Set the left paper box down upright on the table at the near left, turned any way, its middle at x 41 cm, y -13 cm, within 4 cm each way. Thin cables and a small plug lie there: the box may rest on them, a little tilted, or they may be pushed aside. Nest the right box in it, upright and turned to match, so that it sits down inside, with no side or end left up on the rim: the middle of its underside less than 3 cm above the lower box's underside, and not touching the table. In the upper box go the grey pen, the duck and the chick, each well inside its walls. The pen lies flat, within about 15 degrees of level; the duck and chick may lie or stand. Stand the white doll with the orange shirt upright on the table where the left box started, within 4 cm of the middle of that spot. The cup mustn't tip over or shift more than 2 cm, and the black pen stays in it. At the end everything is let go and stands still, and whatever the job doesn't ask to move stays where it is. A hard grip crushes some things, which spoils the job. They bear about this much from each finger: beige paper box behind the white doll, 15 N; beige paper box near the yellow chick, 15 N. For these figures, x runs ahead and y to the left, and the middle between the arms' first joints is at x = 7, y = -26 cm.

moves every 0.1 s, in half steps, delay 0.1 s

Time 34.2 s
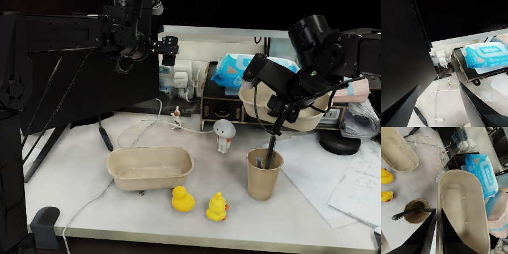C534 R543608425472577557549460578006 L482595471528549582595500468077

R431500484500482494500
R431508484498480494500
R431510484498480496500
R429514486498480498500
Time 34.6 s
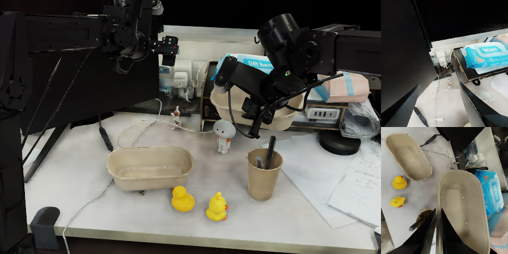C534 R527608421467579552537460584006 L482595471528549582595500468077

R429516484498478500500
R429516486498478500500
R429514486496476502500
R431514488496476504500
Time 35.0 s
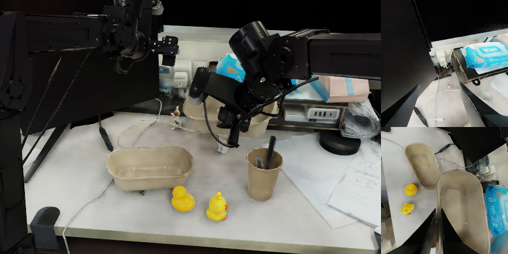C534 R515611418461580546525462589006 L482595471528549582595500468077

R433514489496478506500
R437514489496478506500
R439512491496478508500
R445512491496480508500
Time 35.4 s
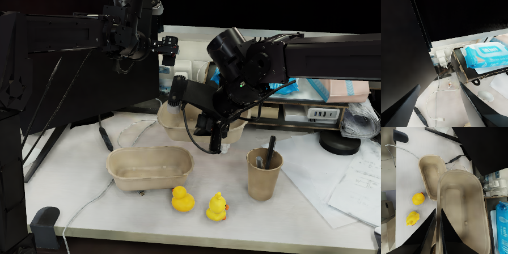C534 R504614415454581537514465593006 L482595471528549582595500468077

R447510491496480508500
R450508493496480508500
R452510495496482508500
R456510494496482506500
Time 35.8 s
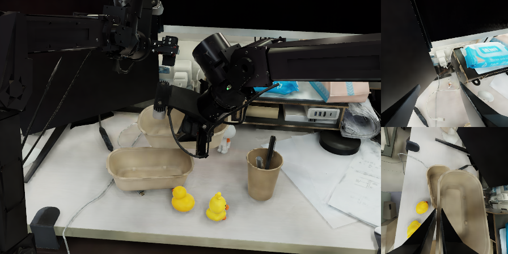C534 R495617414447580530505468595006 L482595471528549582595500468077

R458510492496482506500
R462510492496484508500
R464512494496484508500
R466512496496484508500
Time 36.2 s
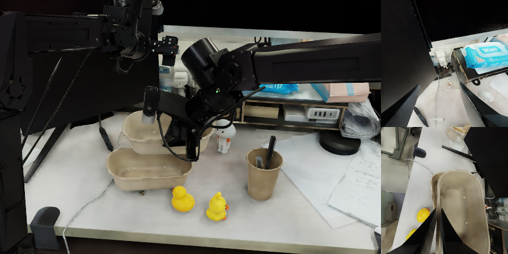C534 R489619413443579523498471596006 L482595471528549582595500468077

R470510496496486508500
R478506497498490506500
R482506499498490506500
R482508499498490506500
